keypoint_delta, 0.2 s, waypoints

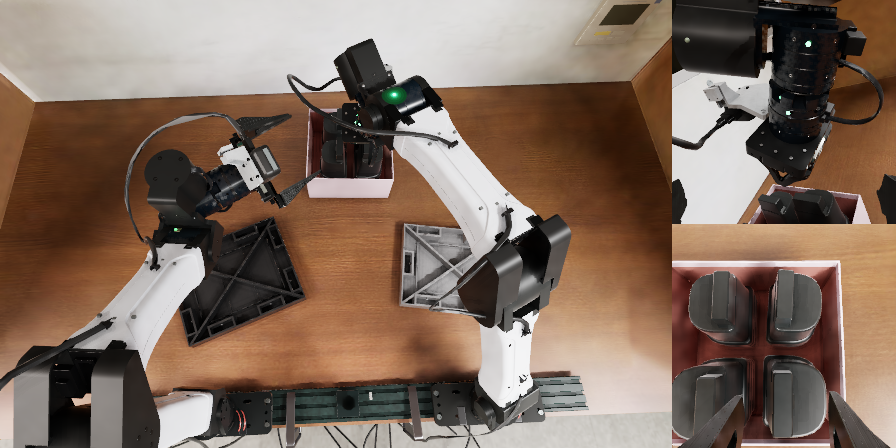R 60 584 436, 2 85 52, 100 -2 0, 39. L -61 481 321, 86 -4 51, 48 41 -78, 95. Camera 794, -1 93 37, 100 1 0

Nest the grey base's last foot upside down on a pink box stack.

R500462499494496504503497504 L500500500502502496498498503
